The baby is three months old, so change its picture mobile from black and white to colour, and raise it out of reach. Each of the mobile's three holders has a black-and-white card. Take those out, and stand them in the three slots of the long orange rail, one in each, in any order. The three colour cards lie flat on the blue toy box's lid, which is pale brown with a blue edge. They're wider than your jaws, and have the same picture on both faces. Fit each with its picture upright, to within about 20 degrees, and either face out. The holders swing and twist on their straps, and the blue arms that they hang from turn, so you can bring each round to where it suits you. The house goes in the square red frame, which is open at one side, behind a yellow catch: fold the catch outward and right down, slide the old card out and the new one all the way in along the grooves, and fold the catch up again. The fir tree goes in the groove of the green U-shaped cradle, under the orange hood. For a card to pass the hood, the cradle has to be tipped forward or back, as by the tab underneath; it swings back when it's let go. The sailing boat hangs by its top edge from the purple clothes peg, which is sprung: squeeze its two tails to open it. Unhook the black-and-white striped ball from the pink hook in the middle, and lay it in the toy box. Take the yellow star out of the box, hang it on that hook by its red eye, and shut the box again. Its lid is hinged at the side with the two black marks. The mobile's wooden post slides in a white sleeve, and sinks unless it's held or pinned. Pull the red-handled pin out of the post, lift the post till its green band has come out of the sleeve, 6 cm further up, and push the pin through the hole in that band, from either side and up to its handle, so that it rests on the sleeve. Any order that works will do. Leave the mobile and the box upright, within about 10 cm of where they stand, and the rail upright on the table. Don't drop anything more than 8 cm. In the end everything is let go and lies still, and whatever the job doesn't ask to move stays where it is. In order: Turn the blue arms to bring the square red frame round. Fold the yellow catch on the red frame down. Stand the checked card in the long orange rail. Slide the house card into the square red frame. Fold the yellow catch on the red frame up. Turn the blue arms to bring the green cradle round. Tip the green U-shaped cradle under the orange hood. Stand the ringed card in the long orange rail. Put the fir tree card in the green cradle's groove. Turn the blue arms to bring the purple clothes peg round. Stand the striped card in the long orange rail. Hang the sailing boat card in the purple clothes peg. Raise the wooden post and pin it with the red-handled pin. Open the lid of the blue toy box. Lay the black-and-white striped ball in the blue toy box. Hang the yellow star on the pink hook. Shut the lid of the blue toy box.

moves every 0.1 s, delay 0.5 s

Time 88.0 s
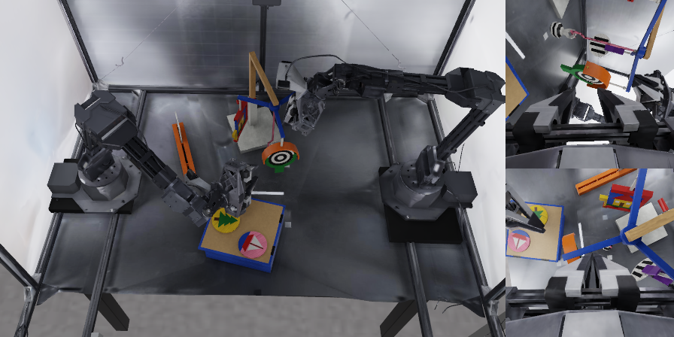C555 R518729443448585506511499599000 L502748419557531576502407537033

R499500496
R509488496500498501500
R519476495
R527483493502496507536
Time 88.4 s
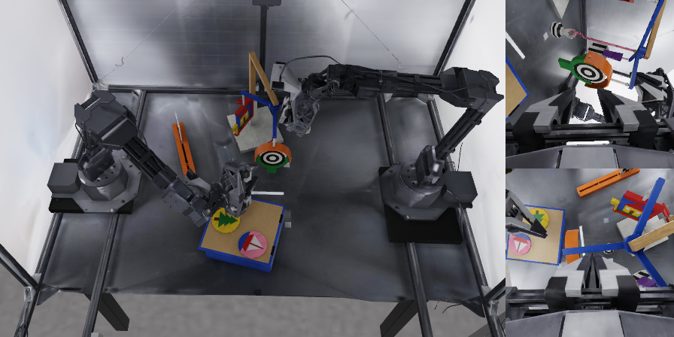C555 R516729443448585506511499599000 L502748419557531576502407537033

R531498492504494513536
R529517490504494516526
R527528490503494516507
R522534491503494517500
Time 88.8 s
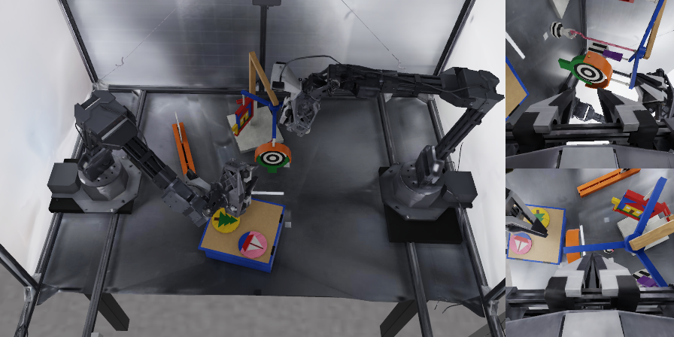C555 R518727442448585506511500599000 L502748419557531576502407537033

R519536491503495519500
R514539491502496520500
R511541491502497520500
R508541491501497519500
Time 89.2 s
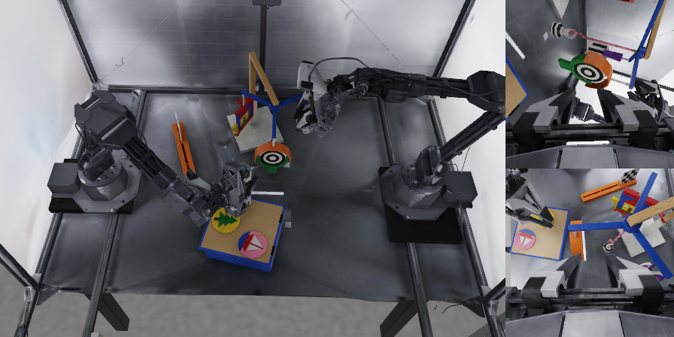C555 R528728440433574506506498600035 L502748419557531576502407537033

R505539491501497518500
R503536493500498516500
R503535494500498514500
R502534494500498513500
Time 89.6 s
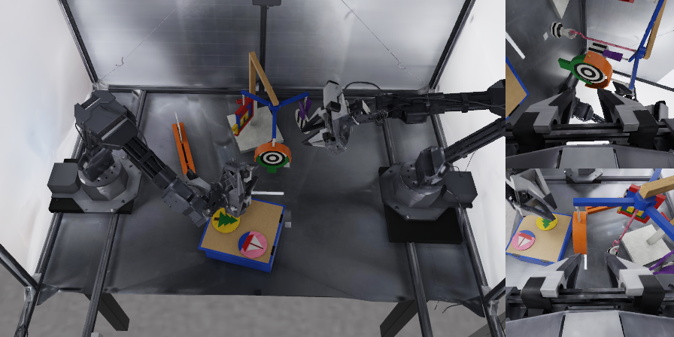C555 R533740438416555505503496600035 L502748419557531576502407537033

R501531494499499513500
R501529494499499512500
R501527494499499511500
R503520496500499506500
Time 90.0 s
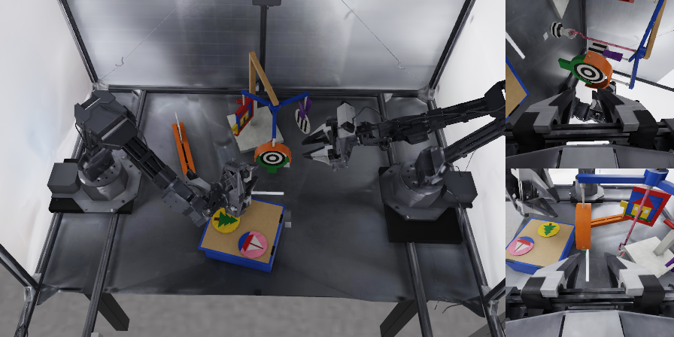C555 R533750436406534504503496600035 L502748419557531576502407537033

R503517496500499505500
R502517496500499505500
R502519496499500505500
R504513495499499503500
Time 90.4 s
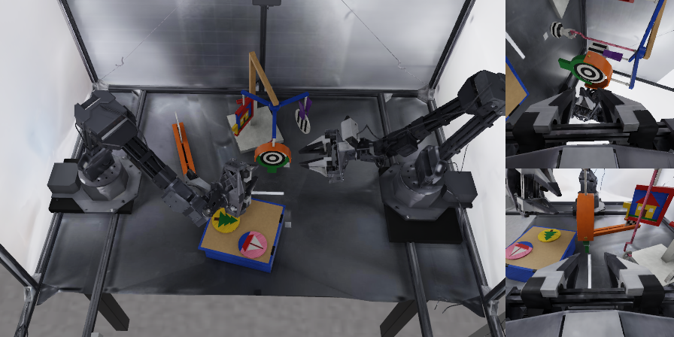C555 R531758435402517503503498600035 L502748419557531576502407537033

R503511496500499502500
R502511497500499503500
R502511497500499504500
R500510497500500504500
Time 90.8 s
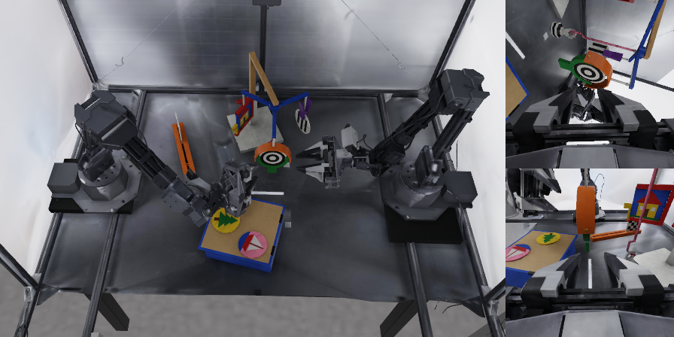C555 R529762435400509504503498600035 L502748419557531576502407537033

R500509497500500504500
R502507496
R504504497
R505503496
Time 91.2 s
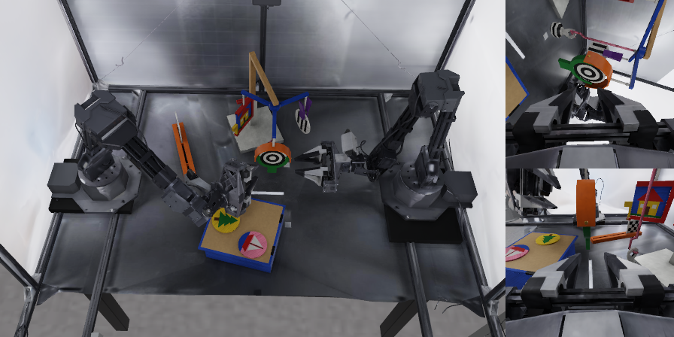C555 R529764435400504504504499600035 L502748419557531576502407537033

R505503497
R505504497
R505503497
R505503497
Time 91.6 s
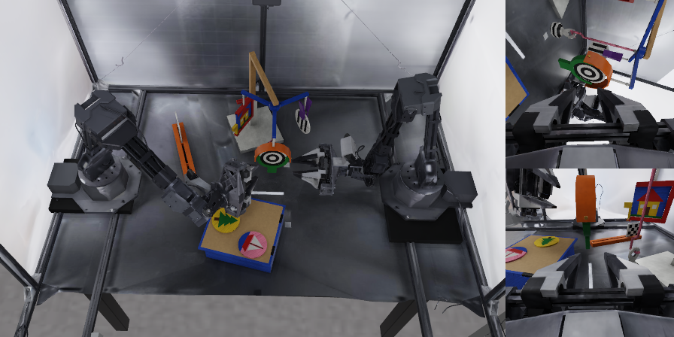C555 R528766435400499504504499600035 L502748419557531576502407537033

R505503497
R505504497
R505504497
R505504497
R505503497
R505503497
R495504496500498497500 L505500507
R485505495500498497500 L511499513499501500500
R479504496 L509499511
R479503496 L505498507
R486504497 L501498500
R489504497 L500498498
R491504496 L500498498
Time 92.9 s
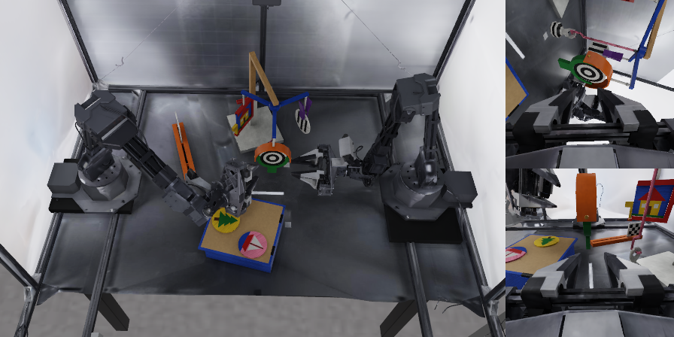C555 R524766434400500504504499600035 L503748421557531576502407537033

R492503497 L500498498
R497504497 L500498498
R498504496 L500498498
R497504496 L500497498
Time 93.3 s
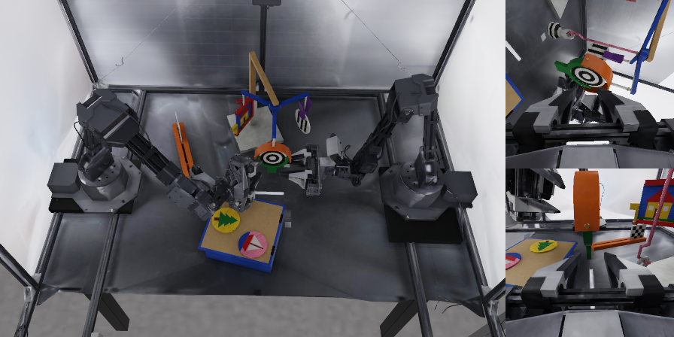C555 R517766434400500504504499600035 L505748423556532576502407537033

R496503496 L500498498
R495503496 L500497498
R496504497 L500497498
R499504496 L500497498
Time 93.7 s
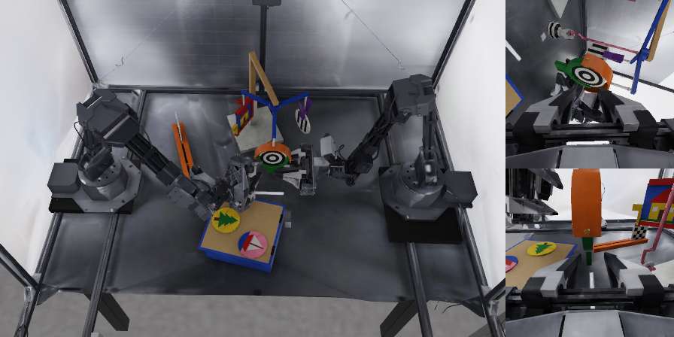C555 R514766434400500504504499600035 L505748423557532576502407537033

R502503496 L500497498
R503503496 L500497498
R504503496 L500497498
R504503497 L500498499
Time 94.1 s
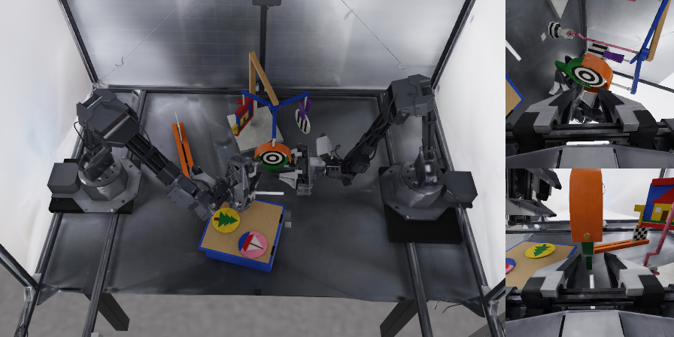C555 R511766434400500504504499600035 L505748423557532576502407537033

R504503497 L500498499
R504503496 L500498499
R504503496 L500498499
R504503496 L499498499
R504503496
R504502496
R504503496
R504503496
R504503496
R504503496
R504502496
R504502496
R504503497500499499465
R504503497500499499465
R504502496500499499479
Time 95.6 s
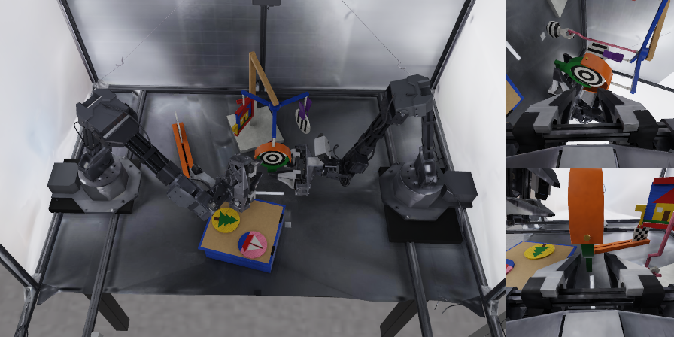C555 R510766434400501504504499600035 L505748423557532576502407537033

R504502496500499499493
R504502497500499499493
R504502497500499499493
R503500502511499499493
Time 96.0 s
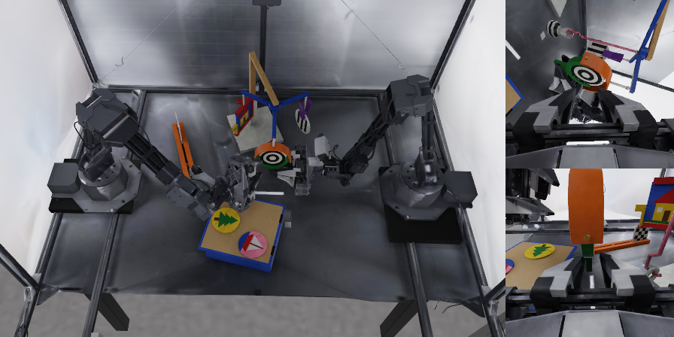C555 R510766434400501503503499600008 L505748423557532576502407537033

R503499507523498499493
R504498513530499499493
R504496517531500499493
R504494515531500499493
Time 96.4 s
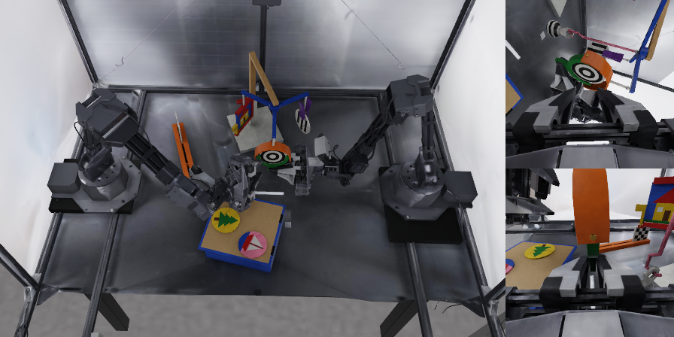C555 R510766434400501503503499600008 L505748423557532576502407537033

R504493513531499499493
R504491511531499499493
R504490511530500499493
R504490510530500499493
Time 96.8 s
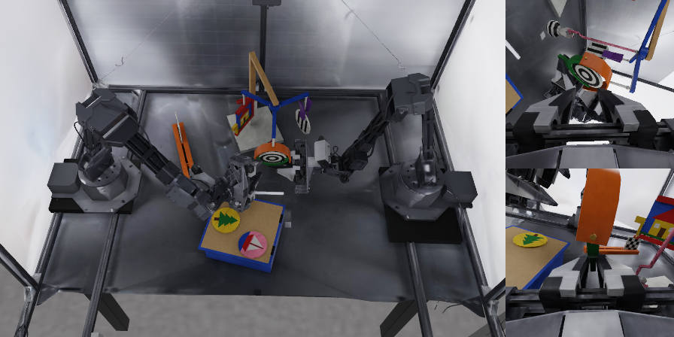C555 R510766438400501502502468595008 L505748423557532576502407537033

R504488508531499500493
R504486507531499500493
R504487507531500499493
R504491504519500499493
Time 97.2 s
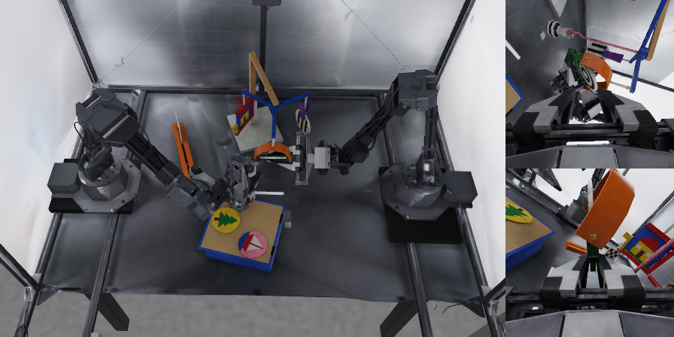C555 R510763442400501502501433575008 L505748423557532576502407537033

R504496501507500499493
R503499500
R503500499
R503499500
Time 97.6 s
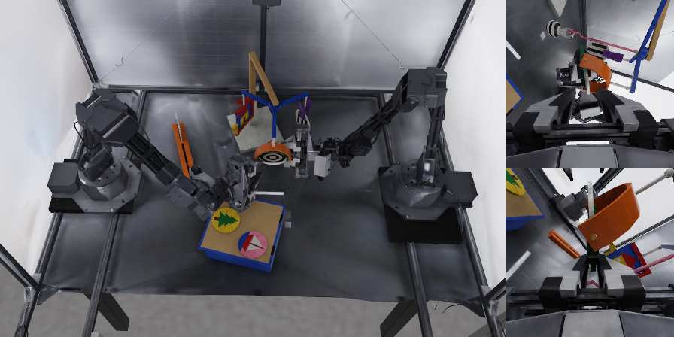C555 R511758445400501502500410543008 L505748423557532576502407537033

R503499500
R503499500
R503499500
R503499500
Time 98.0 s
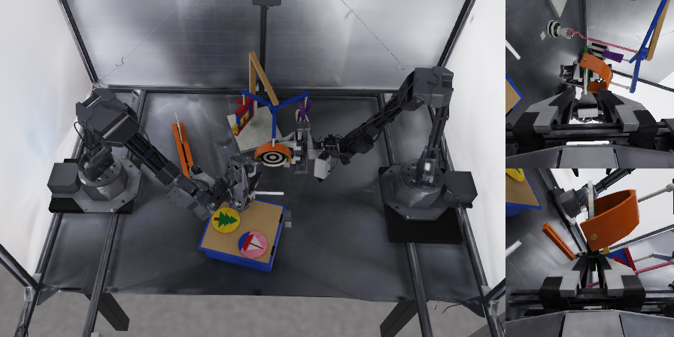C555 R511758446400501502499407537008 L505748423557532576502407537033

R503499500
R503499500
R503499500
R503499500
R503499500 L506504504501499499493
R503500500 L511507508502498499493
R503499500 L510508508
R503499500 L511508511
R503499500 L511507510
R503499500 L510507509
R503499500 L508506507
R503499500 L508506507
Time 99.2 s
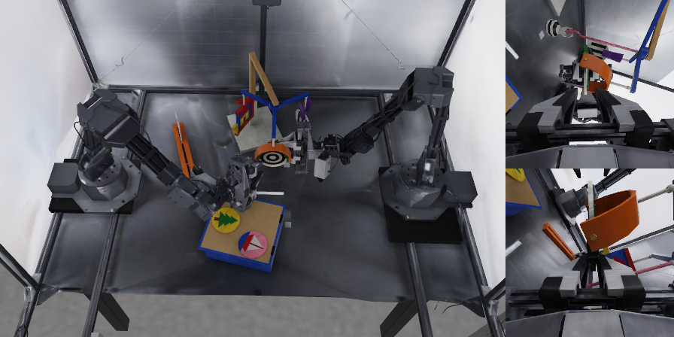C555 R511758446400502502499407537008 L506748424557530577501407536026

L508506507
L509507507
L509507508
L507506506
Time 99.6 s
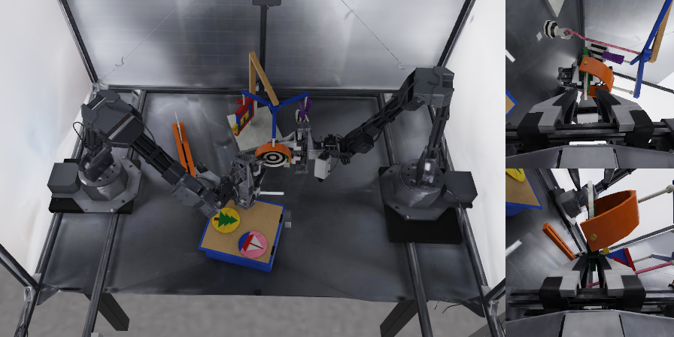C555 R511758446400502502499407537008 L508749426557530577501407536026

L505504504
L504505503
L504504502
L504504502
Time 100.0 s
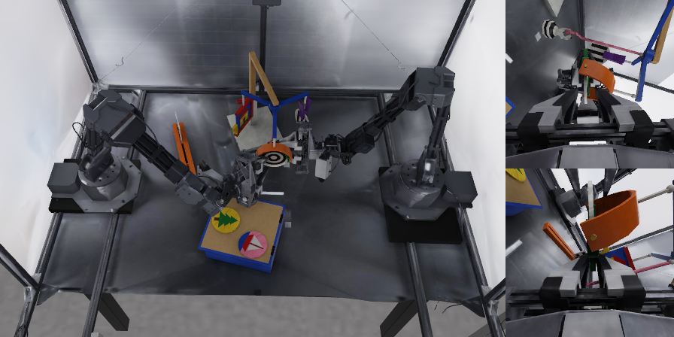C555 R511758445400502502499407537008 L510750428557530577501407536026

L504504503
L504504502
L504504503
L504504503
L504504502
L504504502
L504504502
L503503502
L502502501
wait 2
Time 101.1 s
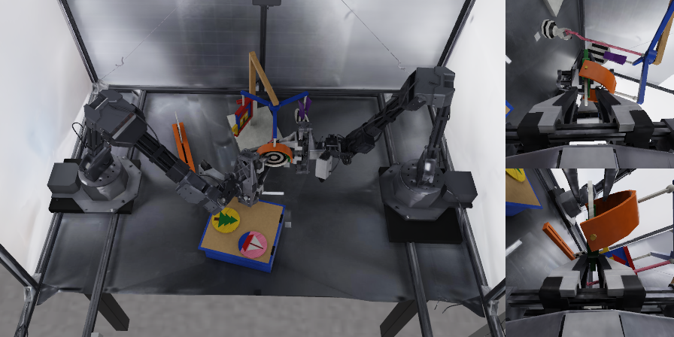C555 R511757445400502502499407537008 L510751429557530577501407536026

L500500500500499499474
L500500500500499499474
L500500500501500500487
hold
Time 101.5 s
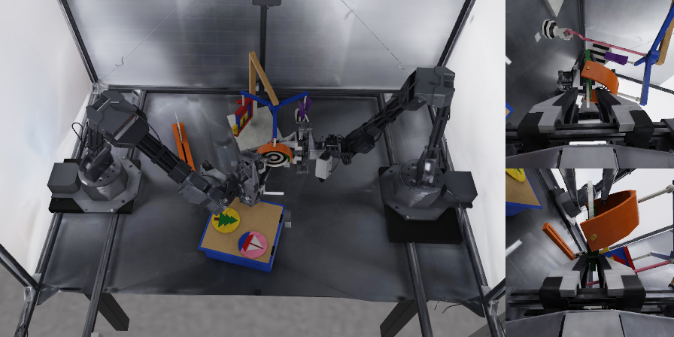C555 R511757445400502502499407537008 L511751429556530577501407536026

hold
hold
L499502499
L499502499
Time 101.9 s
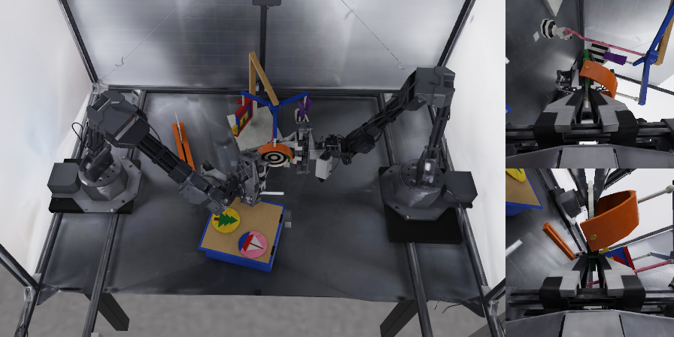C555 R512758445400502502499407537008 L511751429556529577500407536003

hold
L499502499
hold
L499502500
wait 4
R499500502 L499498494
R497500503500501501493 L500496488
R497500504 L500493481
R497500504 L501491473
R498500503 L501487462
R498500503 L501484456
R498500503 L500489459503511505498
R498500503 L500491466507520510498
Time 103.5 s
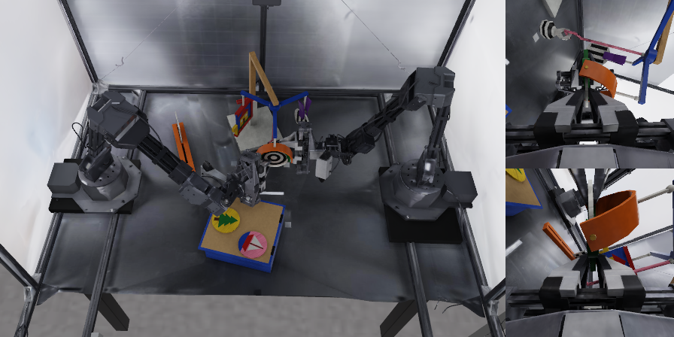C555 R511757446400501502500407537008 L511751428555529578500406534003

R497500502 L500496482511527513498
R498501502 L499495494513531514498
R498505499490500500493 L498497499515533514498
R499511496479500500493 L498499503516533514498
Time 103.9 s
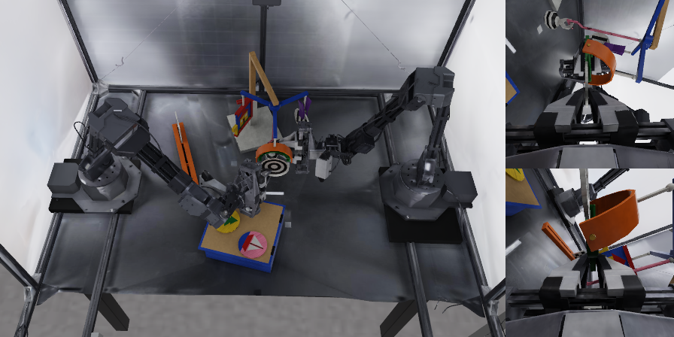C555 R512757446400501502500407537008 L511748415558529576505406532003

R499514493473500500493 L497501506517532514498
R498515490472499500493 L495501506518532514498
R499515486472498500493 L493502506519533512498
R499514485472498500493 L491502506519533512498
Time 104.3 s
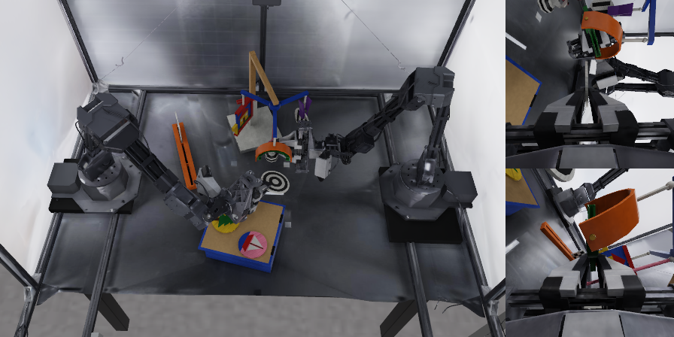C555 R511757446400500503501408540008 L510751410576532556534406508003

R500513484472498500493 L488504508520533511498
R500512483472498500493 L485504508521533510498
R501512482473498499493 L483505510521532510498
R501511481473498499493 L481505511522532509498
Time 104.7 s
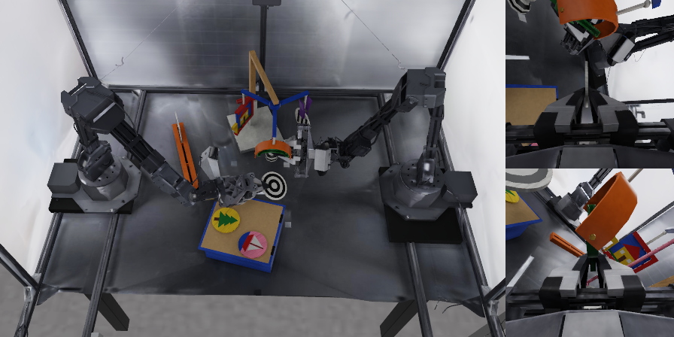C555 R511761445400500504503429570008 L509754411587539530547417470003

R501510482475498499493 L481504512519528507498
R502509482477498499493 L483503512516523506498
R502508483480498499493 L476505517522529508498
R502508484481499499493 L468507524527536510498
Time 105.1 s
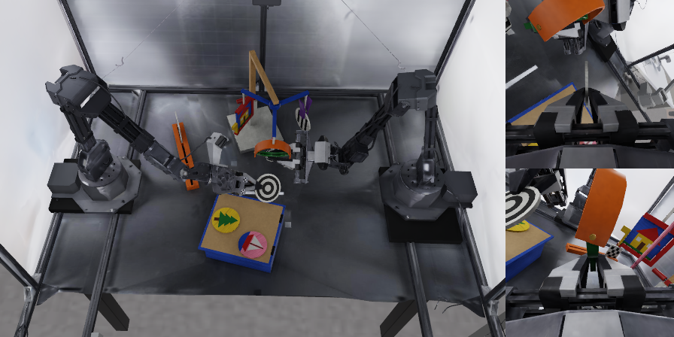C555 R510764442400499504504459591008 L504758414588548505538438431003

R502508487489498498493 L465508530527536510498
R502506491496498498493 L465508533525533510498
R503505494500498498529 L465508534523530510498
R503506494501498498529 L464507536523529510498
